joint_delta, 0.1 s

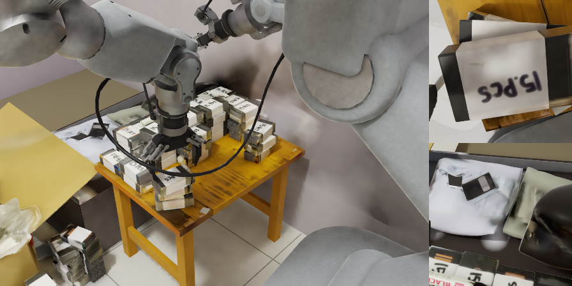R joints -72 82 30 101 5 -33 -9, 542 -196 256, 81 14 -57, 16 -99 -2, 100. L joints 14 -60 71 -92 -115 25 -55, 328 66 92, 7 -3 -100, -31 -95 0, 100. Camera -244 595 679, 54 -64 -55, -76 -65 0

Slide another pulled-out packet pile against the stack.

L502481506542481489510499
